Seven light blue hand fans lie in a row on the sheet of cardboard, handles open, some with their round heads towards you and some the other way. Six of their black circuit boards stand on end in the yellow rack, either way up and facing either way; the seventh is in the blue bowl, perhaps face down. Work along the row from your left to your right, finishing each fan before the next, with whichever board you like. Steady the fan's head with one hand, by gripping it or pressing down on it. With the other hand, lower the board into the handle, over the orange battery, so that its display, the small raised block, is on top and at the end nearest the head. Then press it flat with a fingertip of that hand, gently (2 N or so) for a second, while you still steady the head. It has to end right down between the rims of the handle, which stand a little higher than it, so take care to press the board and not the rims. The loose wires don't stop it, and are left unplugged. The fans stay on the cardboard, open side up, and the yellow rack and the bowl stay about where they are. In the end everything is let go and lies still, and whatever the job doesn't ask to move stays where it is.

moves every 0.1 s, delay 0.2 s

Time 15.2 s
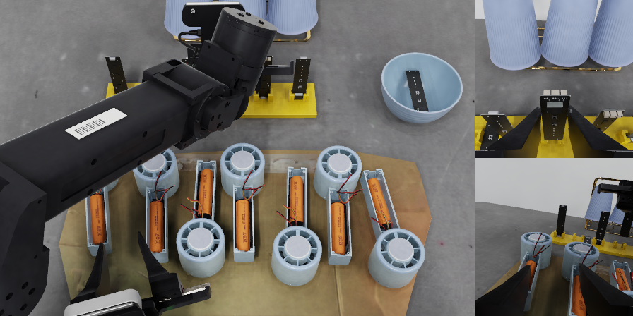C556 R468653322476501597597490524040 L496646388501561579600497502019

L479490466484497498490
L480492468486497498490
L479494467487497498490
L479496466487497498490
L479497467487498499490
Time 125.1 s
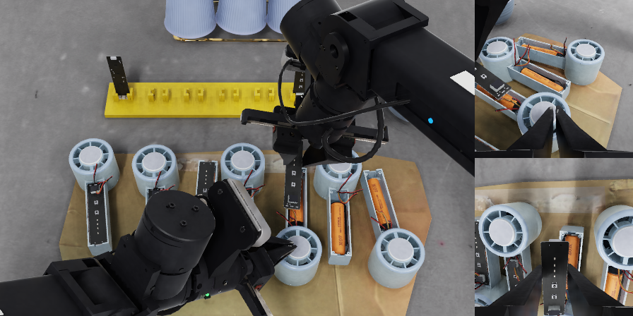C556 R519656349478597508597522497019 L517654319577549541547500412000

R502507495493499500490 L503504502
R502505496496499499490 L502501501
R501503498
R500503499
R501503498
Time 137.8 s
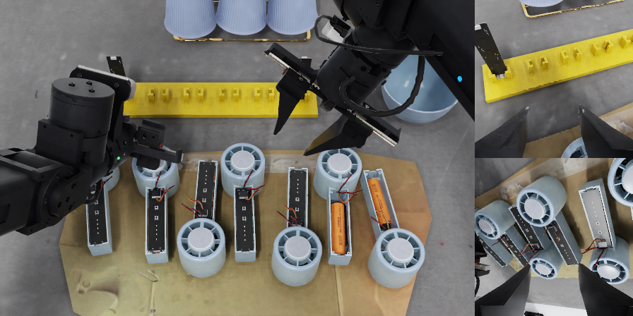C556 R517641347453588492581539455039 L468658370523559577596501471038

R497496506499504505500 L482476535510489497500
R497496506499503505500 L485475531510490497500
R498497505500502503500 L491475524510494497500
R498499504500502503500 L494476523510494497500
R498500503500503504500 L495477523510493497500
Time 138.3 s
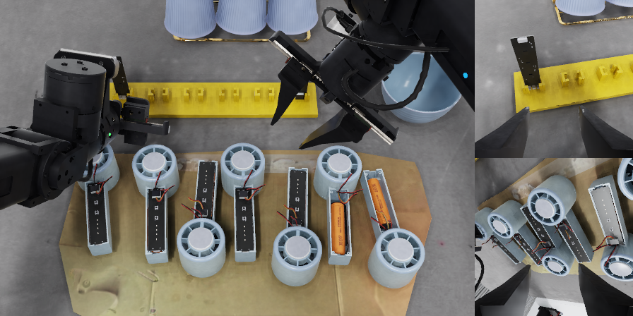C556 R516639349448585493576542451039 L461659378513559580599502483038

R498500502499503504500 L496477523510492498500
R498497503500502504500 L497477522510493498500
R498496502501502504500 L498477520510494497500
R498497502501502503500 L498477520510494497500
R498497503501502503500 L498477520510494497500
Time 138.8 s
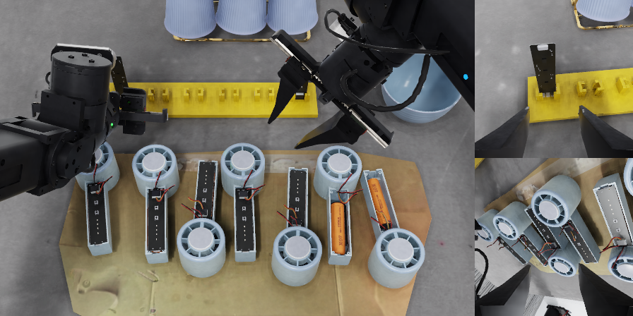C556 R515641350444582493572544447039 L459661382504559581600503492038

R499497502501501503500 L499476519510495497500
R500497501 L500475516510497497500
R500496501 L502475515510499497500
R500496501 L503475514510499498500
R500496501 L503474514510499498500
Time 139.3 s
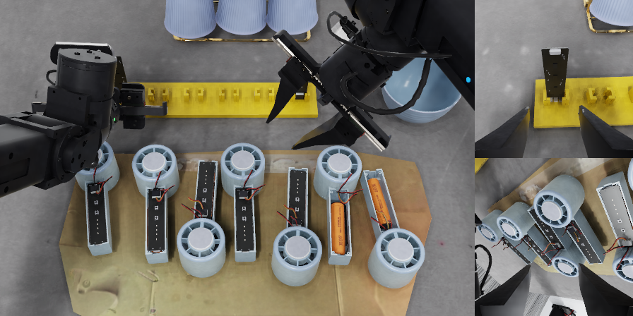C556 R514641350442581494570546445039 L457661384500559581600503498038

R500497501 L502474514510499497500
L502474514510500497500
L501479511509500498500
L501485507506500498500
L501491504503500499500
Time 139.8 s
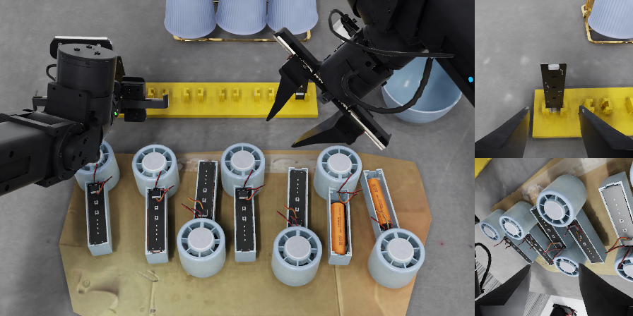C556 R514640350441581494570547446039 L458657386501554584600502498038

L500496502
hold
hold
hold
hold
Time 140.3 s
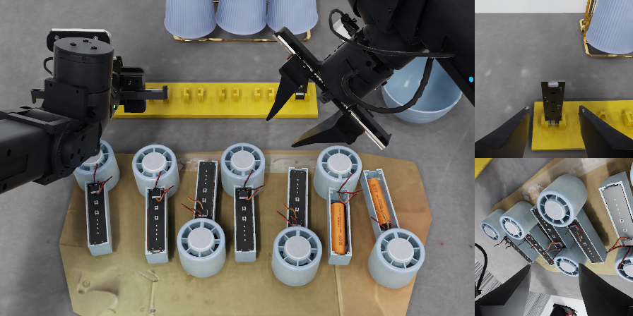C556 R514640350441581494570547446039 L458655387501552586600501498038

L500507506502500500500
L501515512503500499500
L501517514503500500500
L500512512503500500500
L501504509
L500503506
L501503502500500500471
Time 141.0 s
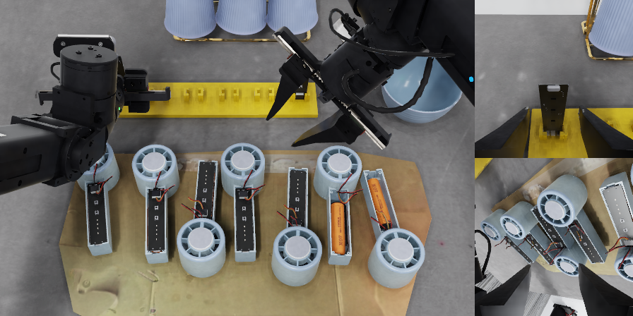C556 R514640350441581494570547446039 L458660392501547588600500499038

L500503501500500500471
L500504500499500500483
L500504500499500500490
L500504500499500500490
L500503499499500500490
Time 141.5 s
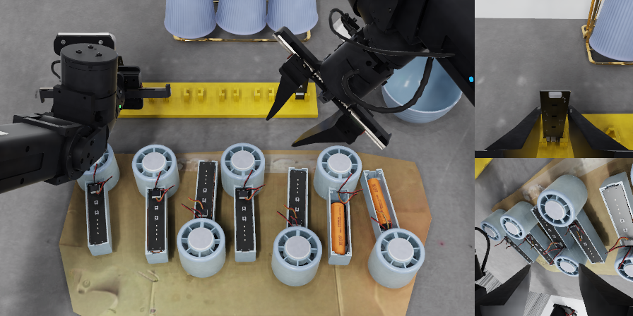C556 R514640350441581494570547446039 L458660393501547588600500499019

L500501499
L500498499
L500494499
L500490499
L500482500
L501477500
